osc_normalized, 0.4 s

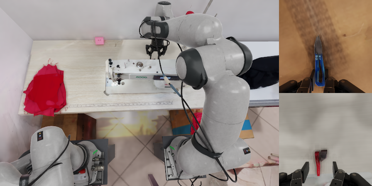R 603 -163 45, -30 3 -95, -8 -100 0, 52. L -56 585 -203, 0 -2 -100, -33 -94 2, 22. Camera 67 8 919, 30 -6 -95, -5 -100 5

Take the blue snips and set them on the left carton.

[0.001, -0.002, -0.009, 0.003, 0.007, 0.000, -0.18, -0.006, 0.002, 0.002, 0.002, 0.008, -0.002, 0.99]
